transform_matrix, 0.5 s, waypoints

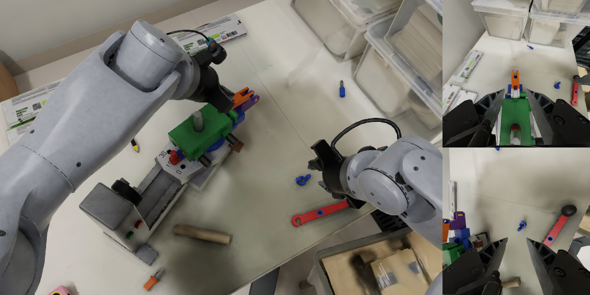R 293 -289 101, 43 3 -90, -88 -20 -43, 34. L 502 -182 195, 15 -58 -80, -97 -25 0, 40. Camera 117 23 809, 41 -21 -89, -47 -89 0
right matrix: 0.197 -0.880 0.433 0.293 -0.978 -0.204 0.029 -0.289 0.063 -0.429 -0.901 0.101; gripper: 0.034
left matrix: 0.204 -0.967 0.151 0.502 -0.778 -0.254 -0.575 -0.182 0.594 0.000 -0.804 0.195; gripper: 0.040

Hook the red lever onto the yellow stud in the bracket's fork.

right matrix: -0.122 -0.991 0.059 0.239 -0.989 0.127 0.082 -0.316 -0.089 -0.048 -0.995 0.079; gripper: 0.036
left matrix: 0.205 -0.967 0.150 0.502 -0.777 -0.254 -0.575 -0.182 0.595 0.001 -0.804 0.195
